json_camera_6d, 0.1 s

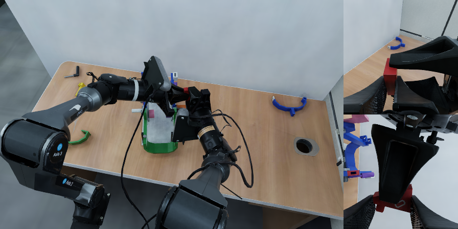R 55 -53 766, -29 -72 63, 12 -68 -72, 44. L 35 -58 766, 89 4 46, 29 72 -63, 12. Camera 807, 1 -57 -82
{"right": {"position": [0.055, -0.053, 0.766], "rotation": [-0.949, 0.130, -0.287, 0.125, -0.680, -0.722], "gripper": 0.044}, "left": {"position": [0.035, -0.058, 0.766], "rotation": [0.361, -0.688, -0.629, 0.291, 0.724, -0.625], "gripper": 0.012}}

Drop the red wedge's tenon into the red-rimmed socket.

{"right": {"position": [0.055, -0.053, 0.766], "rotation": [-0.949, 0.130, -0.287, 0.125, -0.680, -0.722], "gripper": 0.058}, "left": {"position": [0.035, -0.058, 0.766], "rotation": [0.361, -0.688, -0.629, 0.291, 0.724, -0.625], "gripper": 0.000}}
